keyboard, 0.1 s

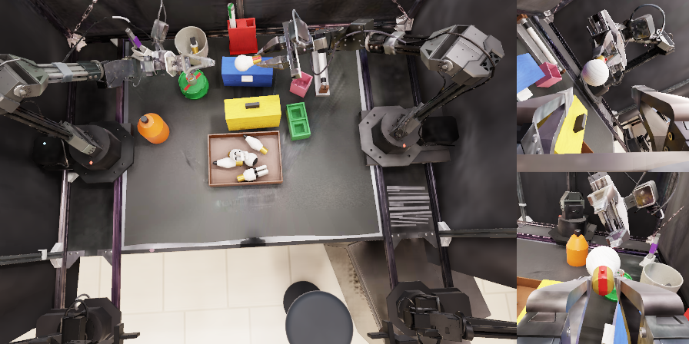R 1 794 473, -97 21 -14, -16 -11 98, 21. L -133 788 460, 100 2 7, 5 -86 -50, 62. Camera 1020, 0 98 19, 100 0 0

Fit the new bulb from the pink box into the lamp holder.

R> a3 r1 k1 e1 j1 x21
